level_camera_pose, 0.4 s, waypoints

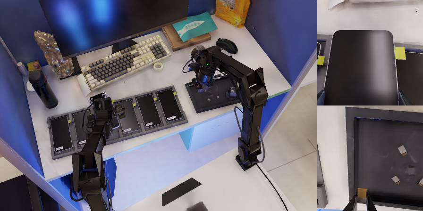R 178 1128 755, -9 100 -2, 94 9 33, 11. L -230 1127 638, -16 73 66, 93 -11 35, 76. Camera 1209, -1 86 52, 100 1 0
R544782439491600498594509533011 L442782410484573566593489535076

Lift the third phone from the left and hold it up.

R529761427459590485591542505000 L451771410508587548574463556062
